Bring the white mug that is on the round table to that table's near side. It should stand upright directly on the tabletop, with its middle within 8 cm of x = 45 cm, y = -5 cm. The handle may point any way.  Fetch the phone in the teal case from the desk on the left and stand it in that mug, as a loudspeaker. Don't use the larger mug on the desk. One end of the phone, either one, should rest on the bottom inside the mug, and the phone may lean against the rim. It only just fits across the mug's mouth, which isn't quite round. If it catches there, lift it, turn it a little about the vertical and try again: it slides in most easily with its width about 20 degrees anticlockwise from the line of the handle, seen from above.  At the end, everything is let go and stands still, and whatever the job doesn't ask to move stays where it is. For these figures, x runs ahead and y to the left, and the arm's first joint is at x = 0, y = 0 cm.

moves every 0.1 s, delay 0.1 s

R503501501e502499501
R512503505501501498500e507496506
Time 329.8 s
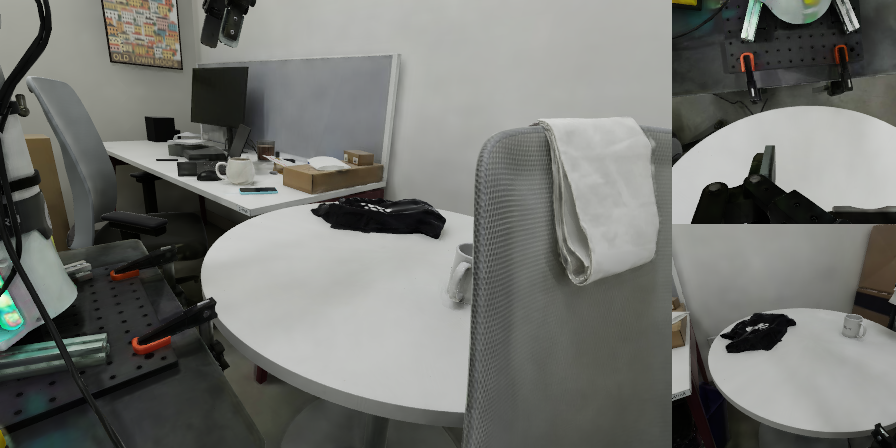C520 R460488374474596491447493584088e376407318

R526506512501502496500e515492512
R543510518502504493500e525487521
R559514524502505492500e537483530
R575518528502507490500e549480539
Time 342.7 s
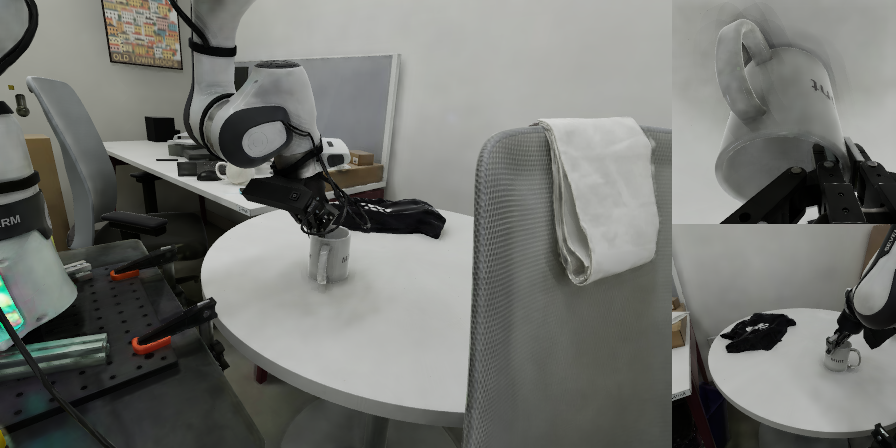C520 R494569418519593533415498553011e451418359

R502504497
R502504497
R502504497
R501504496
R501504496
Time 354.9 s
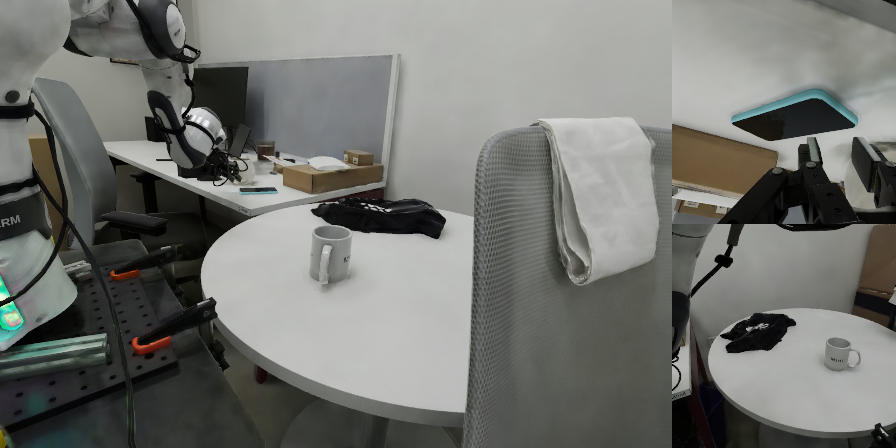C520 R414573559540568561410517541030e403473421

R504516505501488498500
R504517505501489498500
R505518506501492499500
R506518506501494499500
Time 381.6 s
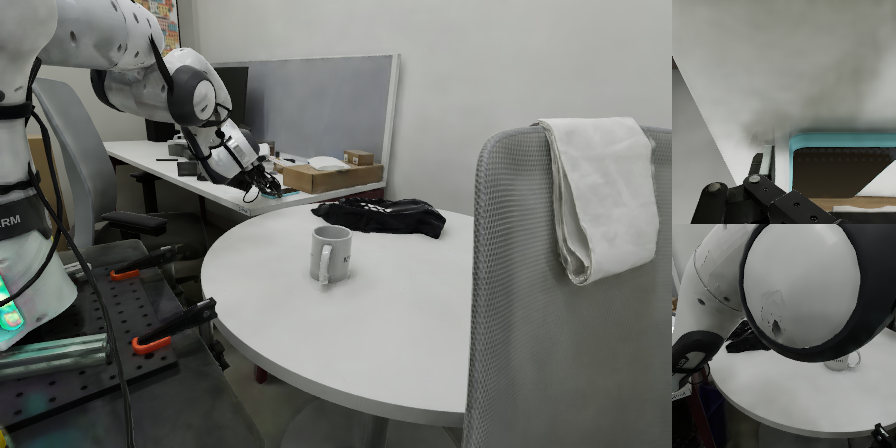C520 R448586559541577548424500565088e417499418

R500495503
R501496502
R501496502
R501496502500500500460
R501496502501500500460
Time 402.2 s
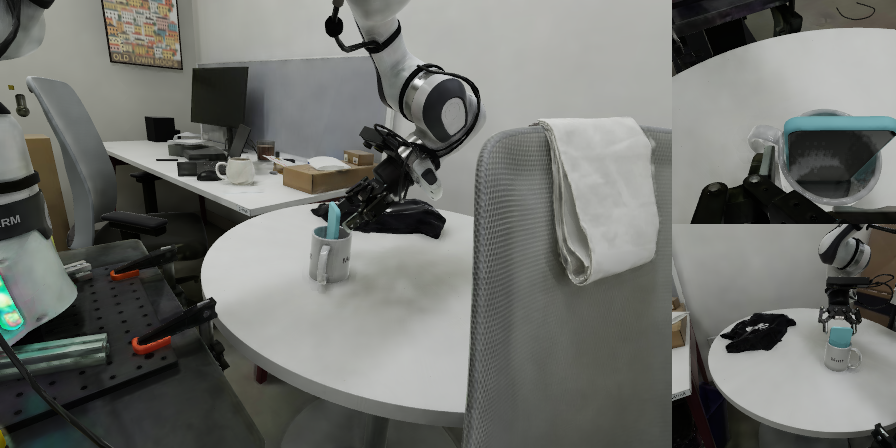C520 R503557411427566484479500598088e475447358

R509437504
R509427505
R508420506
R504438506500502502500
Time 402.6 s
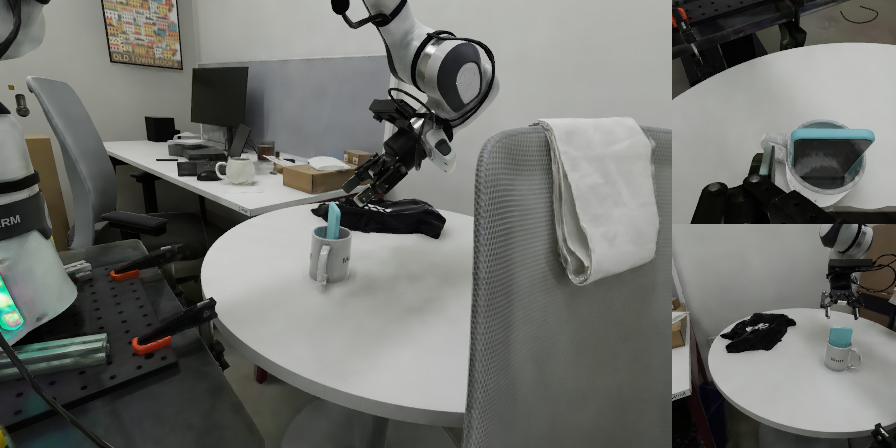C520 R507542411427567483478501597088e473444358

R499459505500503503500
R495478505500503503500
R492489504500503504500
R491492504500503505500
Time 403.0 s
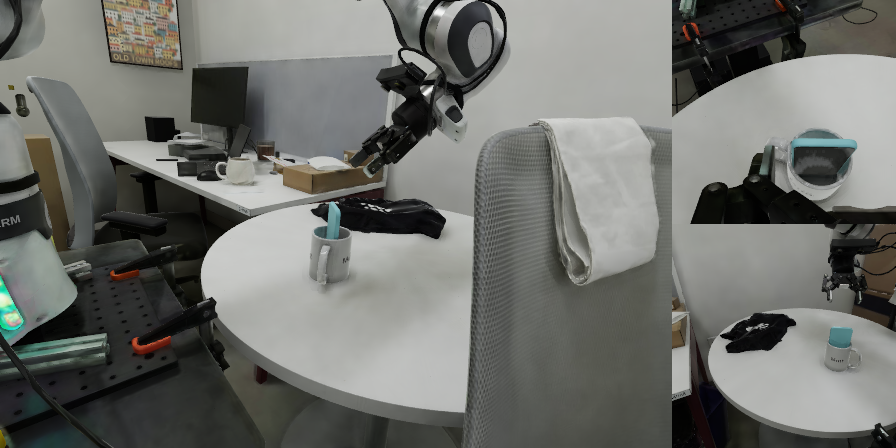C520 R510532411429568483477501597088e471440358

R491492504500503505500
R491492504500503505500
R491492504500503505500
R492491504500503504500
R494493503500503503500
R497495502
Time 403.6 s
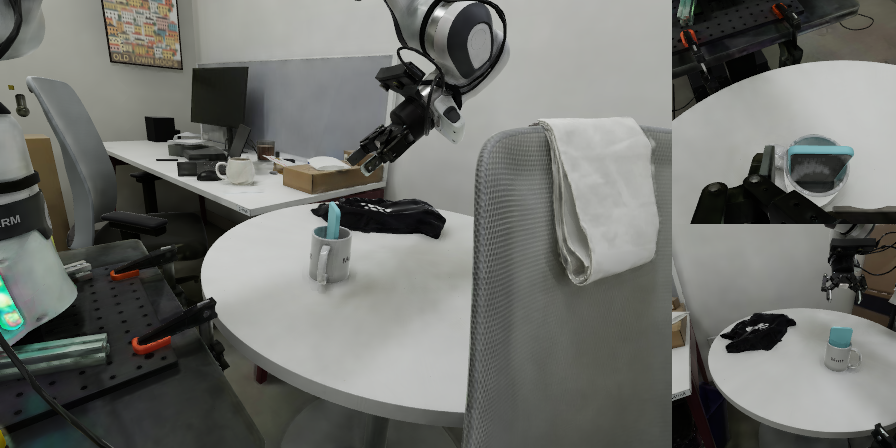C520 R508531412427566483478500598088e471440358

R498495501
R498495501
R498495501
R499496501
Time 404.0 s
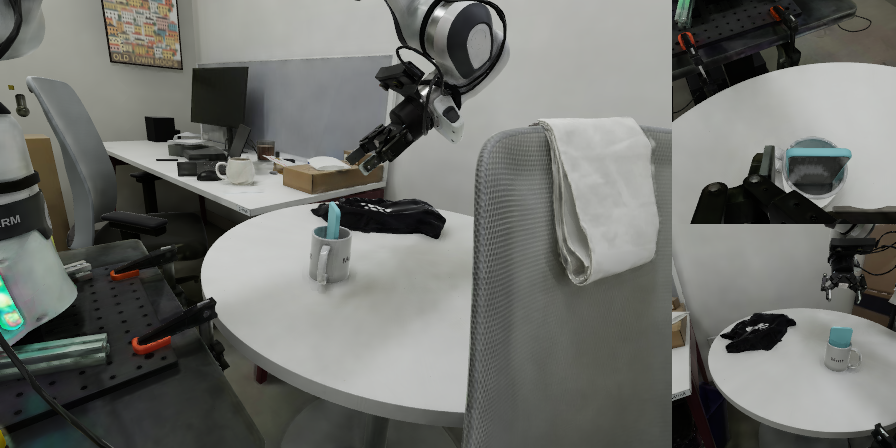C520 R508530412426566484479500598088e471440358

R500497500
R500497500
R500497500
R500498500
R500498500
R500498500
R500498500
R500498500
R500498500
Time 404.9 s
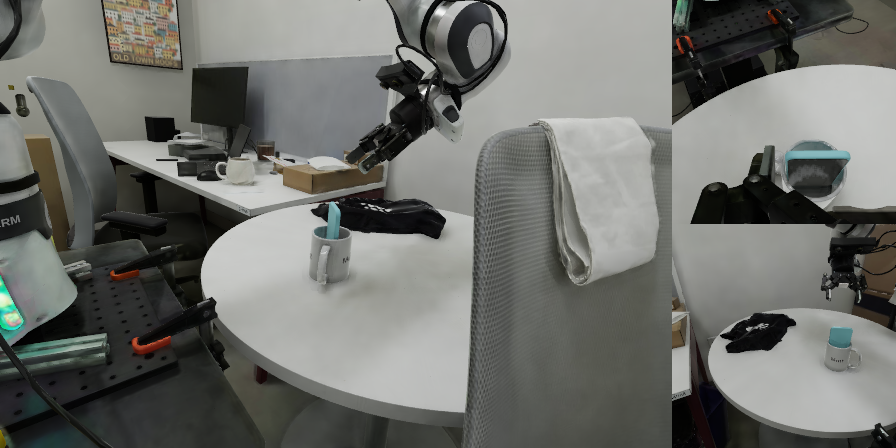C520 R507530412426565485480500598088e471440358

hold
hold
hold
hold
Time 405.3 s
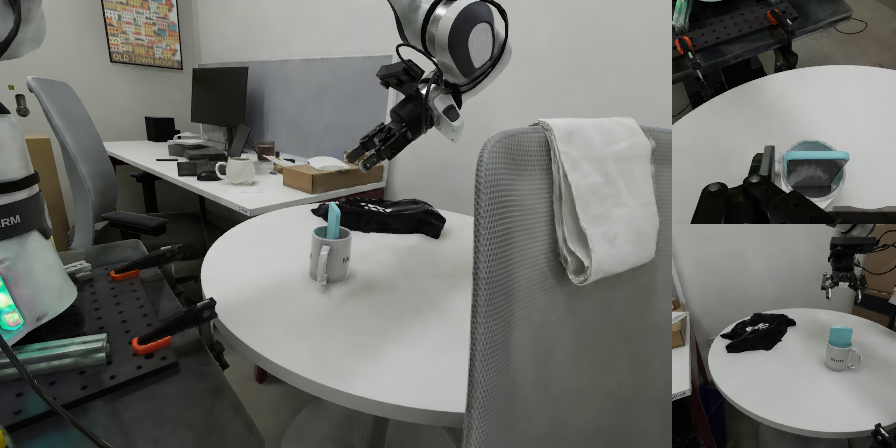C520 R507530412426565485480500598088e471440358

hold
hold
hold
hold
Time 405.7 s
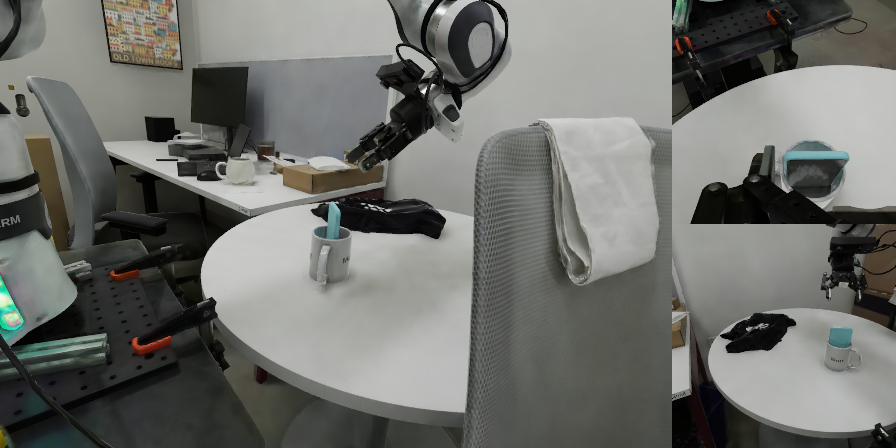C520 R507530412426565485480500598088e471440358

hold
hold
hold
hold
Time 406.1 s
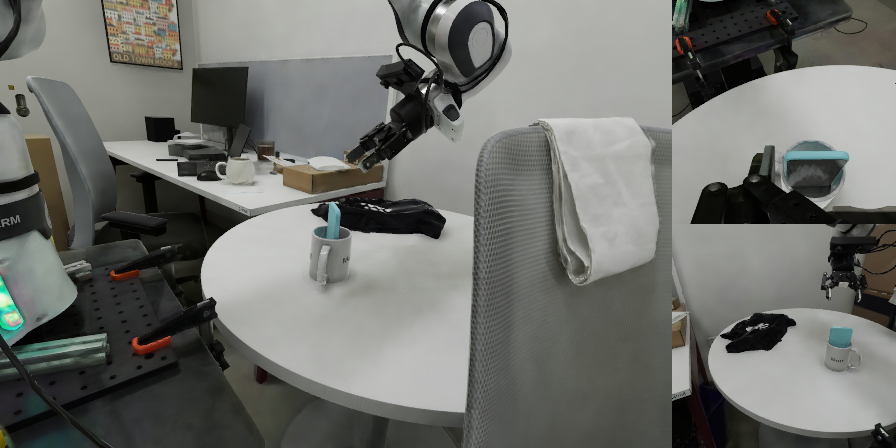C520 R507529412426565485480500598088e471440358

hold
hold
hold
hold
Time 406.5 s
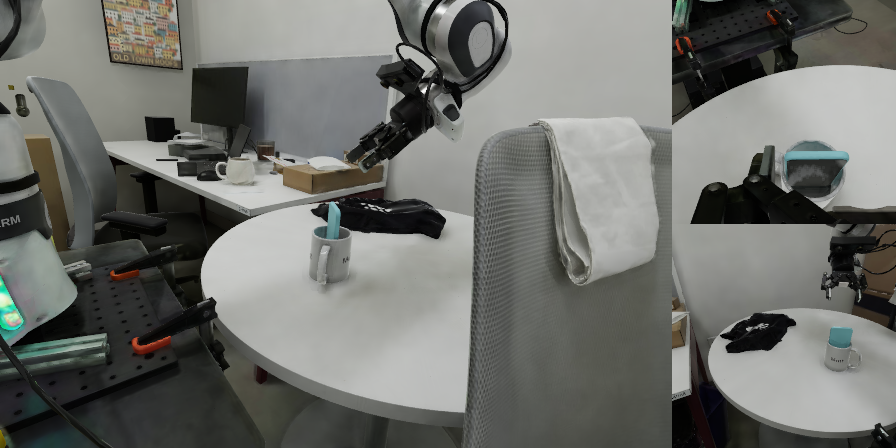C520 R507529412426565485480500598088e471440358

done
